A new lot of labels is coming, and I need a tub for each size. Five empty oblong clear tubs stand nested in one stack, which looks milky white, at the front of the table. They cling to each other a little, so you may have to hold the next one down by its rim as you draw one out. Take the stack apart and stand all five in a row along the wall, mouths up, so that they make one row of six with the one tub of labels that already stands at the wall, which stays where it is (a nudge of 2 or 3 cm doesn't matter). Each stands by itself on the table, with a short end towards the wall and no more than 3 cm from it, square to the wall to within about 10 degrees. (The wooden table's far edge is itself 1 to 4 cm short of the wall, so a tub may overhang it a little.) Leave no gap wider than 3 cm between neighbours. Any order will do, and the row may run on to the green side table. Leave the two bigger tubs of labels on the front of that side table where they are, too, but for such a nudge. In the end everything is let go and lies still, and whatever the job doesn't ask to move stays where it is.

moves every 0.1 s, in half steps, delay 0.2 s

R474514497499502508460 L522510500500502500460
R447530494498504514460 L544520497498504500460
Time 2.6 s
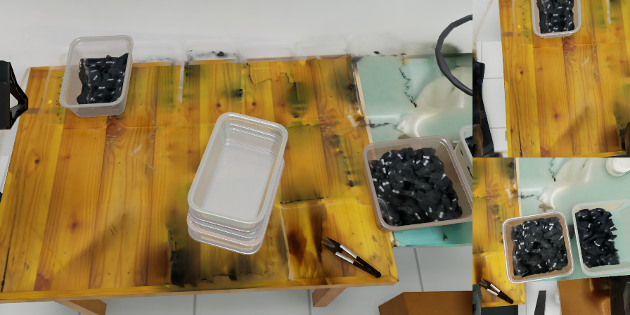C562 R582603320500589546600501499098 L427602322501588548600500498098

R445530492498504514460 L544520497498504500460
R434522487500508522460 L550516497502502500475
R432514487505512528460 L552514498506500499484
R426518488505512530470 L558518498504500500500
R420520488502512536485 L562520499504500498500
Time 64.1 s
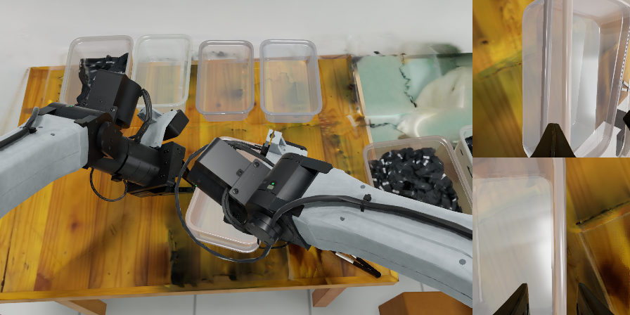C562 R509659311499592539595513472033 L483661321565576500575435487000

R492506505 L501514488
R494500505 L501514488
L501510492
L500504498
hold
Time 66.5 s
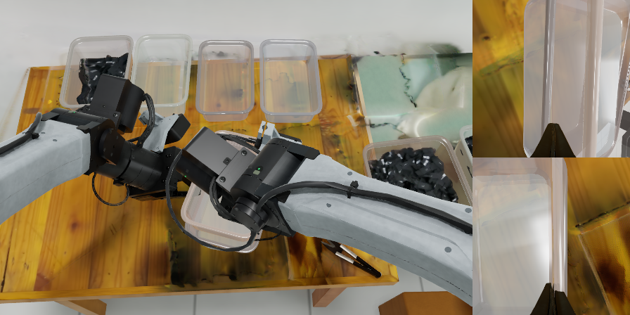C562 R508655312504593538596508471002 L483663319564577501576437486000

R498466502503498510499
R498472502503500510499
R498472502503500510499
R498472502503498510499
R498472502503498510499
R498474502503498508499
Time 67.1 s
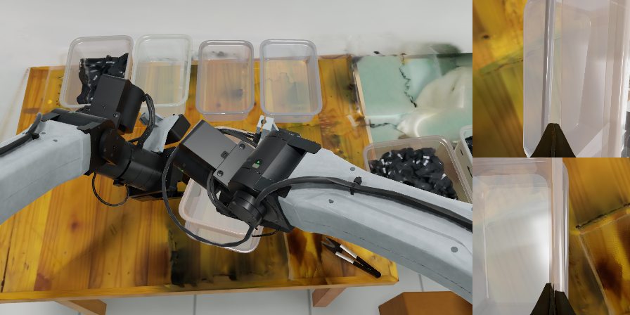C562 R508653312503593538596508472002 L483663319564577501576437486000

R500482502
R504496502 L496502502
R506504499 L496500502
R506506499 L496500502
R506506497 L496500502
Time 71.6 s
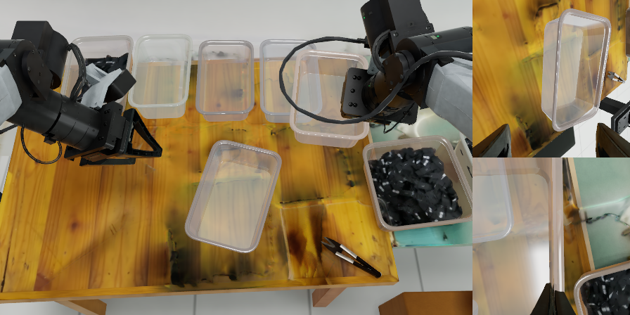C562 R550645349497591541599509487002 L465643325562578501578439486059

R529476561507484505499 L505490493499502494500
R526484556505482506499 L504492496
R526492558505482506499 L504494500
R538492572505482506499 L502496502
R529494559505486506499
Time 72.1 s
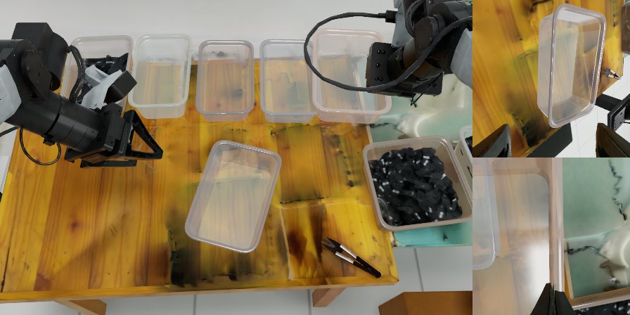C562 R559643360495590542599509493002 L466642324564577500576437486059

R520512554505486506499
R512532551505486506499
R515548563505488506499
R512534559509492507499
R500536556513492507499
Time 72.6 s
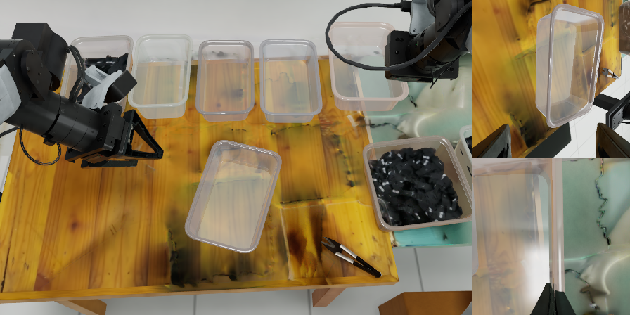C562 R568649367493592539600509496002 L466642324564577500576436486059

R487532552517492506499
R483542548515492506499
R484558536511494507499
R483552530507494507499
R481540528509494507499
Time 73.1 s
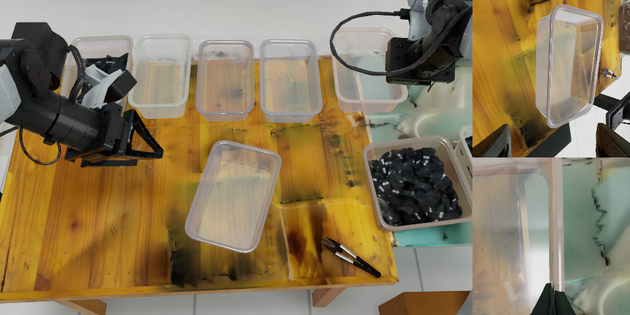C562 R570658371493591541600509497002 L466642324564577500576436486059

R481526532511494507499
R481526528511494507499
R480528524509494507499
R480530520507494505499
R480528520505494506499
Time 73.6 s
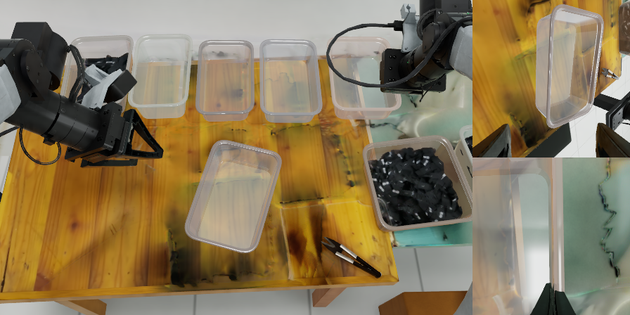C562 R570663372493591542600509497002 L466642324564577500576436486059

R480526522507494505499
R480524520507494505499
R482520518507494505499
R482514518505496506499
R482512520505496506499
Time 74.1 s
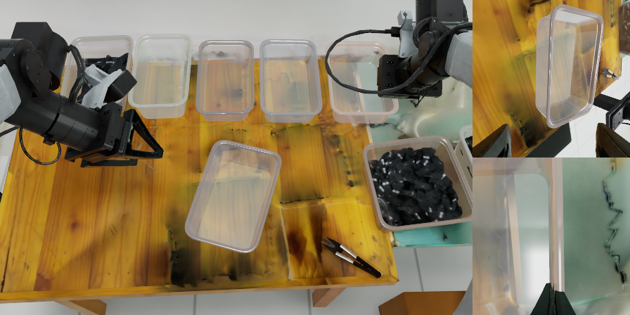C562 R570667372493591542600509497002 L466642324564577500576436486059

R482510518505496506499
R484508520505496506499
R484510518505496506499
R484508516505496506499
R487504511502496504499
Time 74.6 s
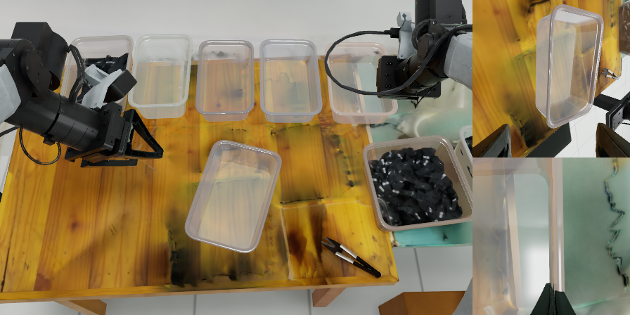C562 R570667374492590543599510497002 L466642324564576500576436486059

R488502505
R492500501
R494500501
R494500499
R496500498
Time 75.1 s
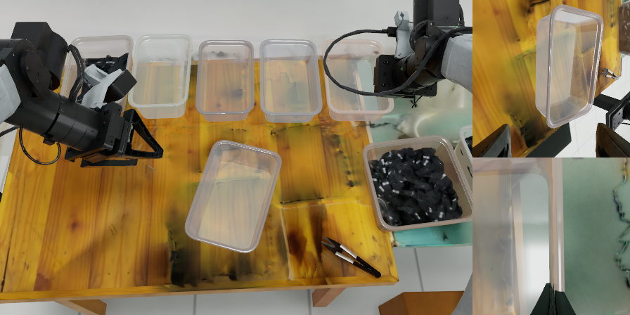C562 R569668375490589544599512498002 L466642324564576500576436486059

hold
hold
hold
hold
hold
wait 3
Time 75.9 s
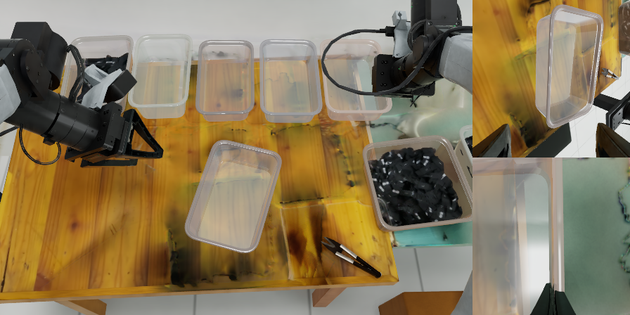C562 R568668375490589544599512499002 L466642324564577500576436486059

R502490498500500500533
R504480498500500500533
R506440499500500500522
R508400503
R483384476506504501500
R457388440506508501500
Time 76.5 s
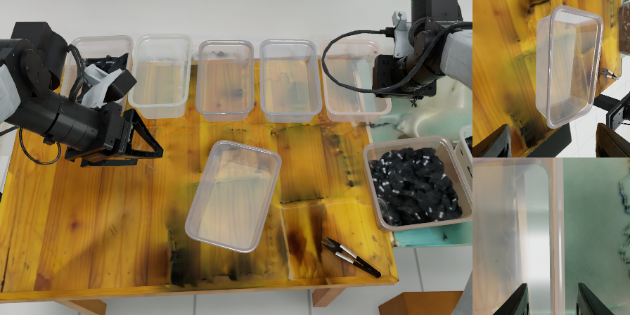C562 R568665375490591541599512499034 L466642325564577500576436486059

R441410416506510501500
R436430414508514499500
R447456423508518499500
R478474448506520497500
R481480454508522497500
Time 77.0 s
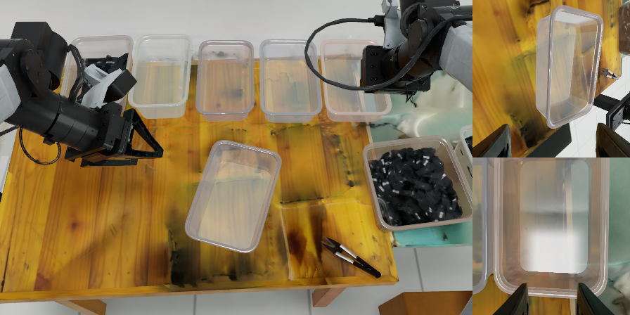C562 R554652362487590541599514501034 L466642325564577500576436486059

R477476452510524497500
R463474440512524497500
R472466461516522498500
R474466465518524500500
R476474462518526500500
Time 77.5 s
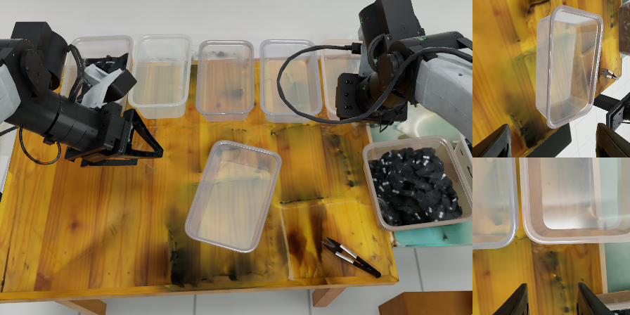C562 R545653349490592538599512496034 L466642325564577500576436486059

R466480449516526498500
R474474467518522500500
R475472471518524502500
R476476464518528502500
R467480451518528500500
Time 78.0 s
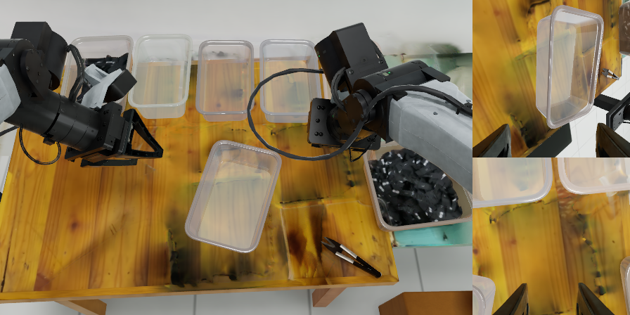C562 R536653340493592538599511490034 L466642325564577500576436486059

R474478465516524500500
R478478466516526502500
R482484460516526500500
R474486444514526500500
R483486456512522501500
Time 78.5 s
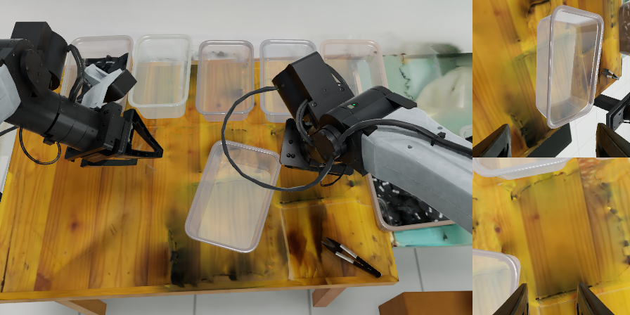C562 R526654331496591541598511484034 L466642325564577500576436486059

R486486459512524501500
R488490459512524499500
R483494452512522499500
R485496455512520499500
R499498468512520499500
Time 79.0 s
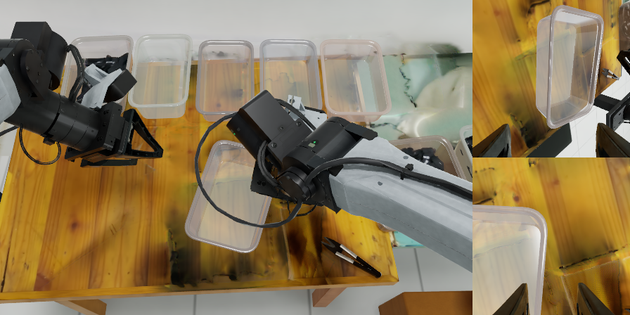C562 R514654320497590543597512481034 L466642325564577500576436486059

R508500477510520497500
R512502483510518497500
R513502487510514497500
R515504488510514495500
R515504490508512495500
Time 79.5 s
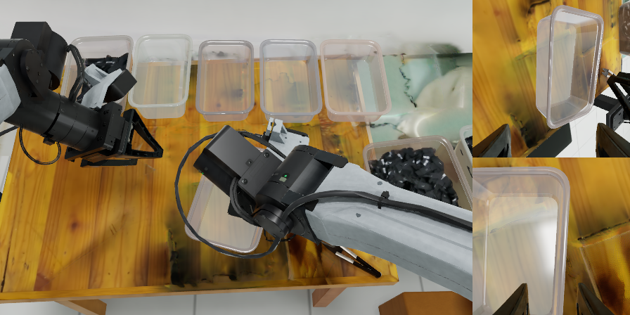C562 R509654313497590544596514478034 L466642325564577500576436486059

R515506492508512495500
R515506492507510493500
R515508494507510493500
R518508498507510493500
R522506502507510493500
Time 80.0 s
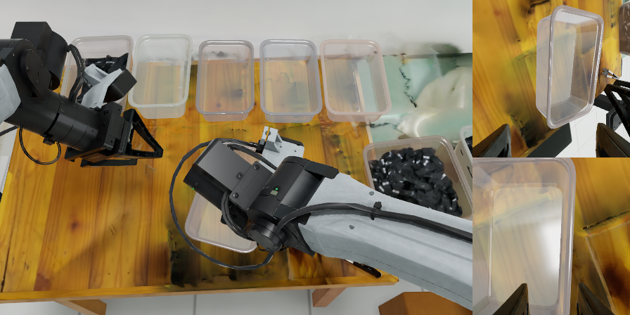C562 R507655311497590544596515477034 L466642325564577500576436486059

R525504505507510493500
R525504505507510493500
R525502505507508493500
R525502505507508493500
R521502504507508493500
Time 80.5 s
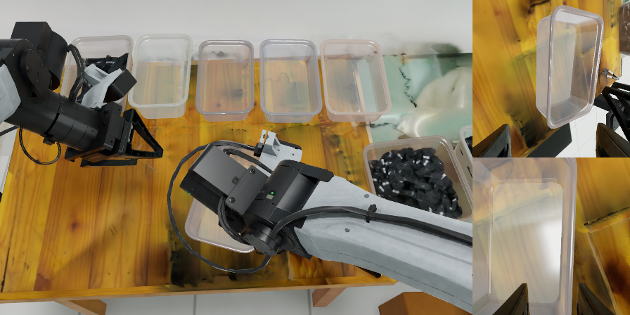C562 R507655310498589545596514476034 L466642325564577500576436486059

R514500502506506497500
R508496503
R502496502
R498492502
R496492502
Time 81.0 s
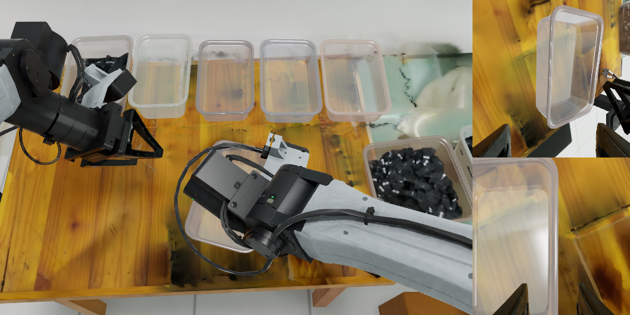C562 R510657311503588547596511473034 L466642325564577500576436486059

R496492500
R496492502
R496492502
R496494500
R496496500
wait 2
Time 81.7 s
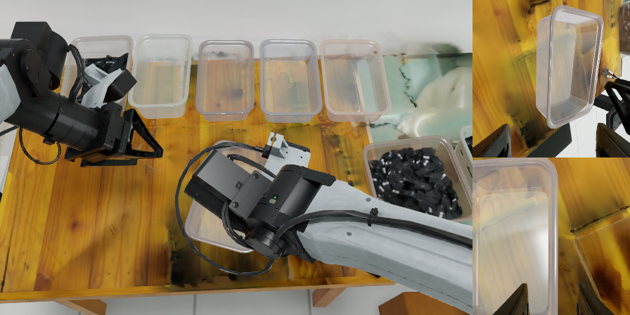C562 R510656311502588547595512473034 L466642325564577500576436486059

hold
R496518500
R492536501
R490554501
R486566503
R482572504
R482574504
R486554503500500500466
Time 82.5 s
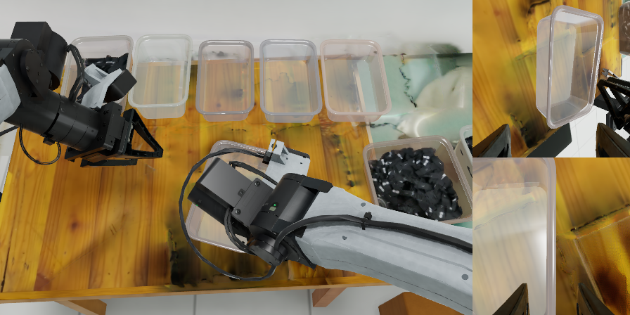C562 R510662311502588547595512473034 L466642325564577500576436486059

R487534505500500500466
R488520505500500500487
R492520503
R494520501
R494520501
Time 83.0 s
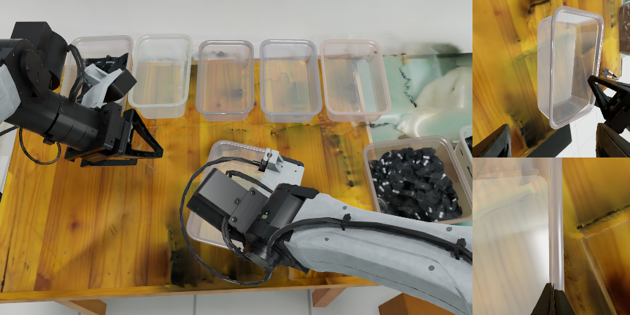C562 R509666311501588548595513473001 L466642325564577500576436486059

R492506503
R491494507
R492476505
R496460500
R500446498
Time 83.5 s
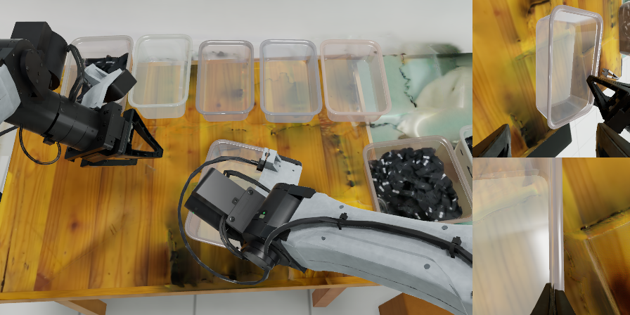C562 R508666312501588548595513473002 L466642325564577500576436486059

R504438496
R505448493
R505458493
R506468495
R502472498
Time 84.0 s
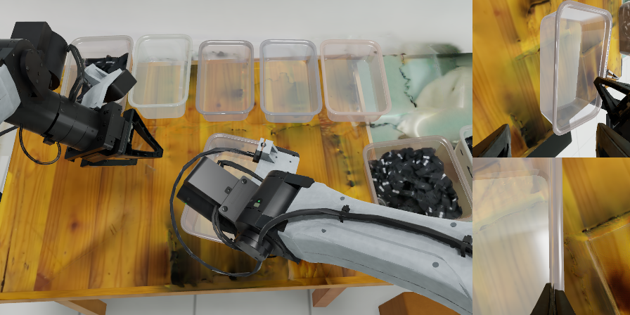C562 R508661312503588547596511473002 L466642325564577500576436486059

R500472498
R498472500
R496474500
R496482500
R500494498
